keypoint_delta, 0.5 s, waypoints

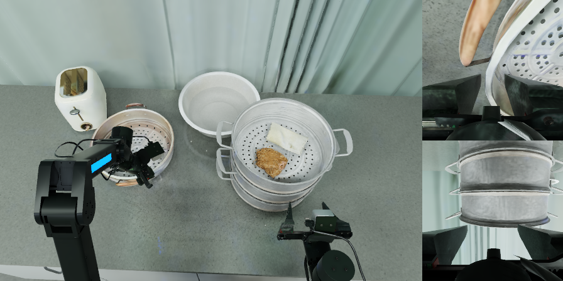R 240 715 249, 0 18 98, -100 0 0, 83. L -216 880 430, 32 93 19, -54 1 84, 33. Camera 949, -1 84 54, 100 1 0

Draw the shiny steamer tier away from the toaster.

R500500500 L501501499516500473480501529
